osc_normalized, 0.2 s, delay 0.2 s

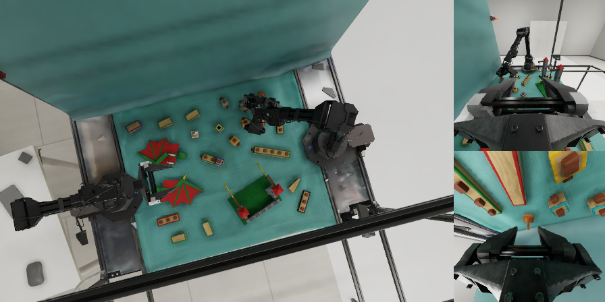R 262 -233 61, 45 -23 -86, 45 89 -1, 50. L 0 189 306, 0 -100 2, -100 0 2, 66. Camera -94 22 1495, 12 -4 -99, -24 -97 1

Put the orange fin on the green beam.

[0.021, -0.014, -0.048, 0.011, 0.008, -0.010, -0.50, 0.000, 0.000, 0.000, 0.000, 0.000, 0.000, -1.00]
